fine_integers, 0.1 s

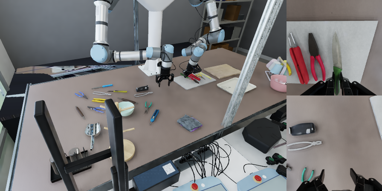R 513 -204 115, 0 -1 -100, 28 96 -1, 77. L 371 149 52, -34 0 -94, 1 -100 0, 16. Camera 1445 -870 789, -74 38 -56, 45 89 0
51288,-20396,11516,-4393,-31088,98,7658,37122,14859,5243,-30924,-105,5413,1614

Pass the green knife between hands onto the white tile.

53814,-31207,6004,-8260,-30282,92,7620,37123,14852,5247,-30929,-91,5406,0
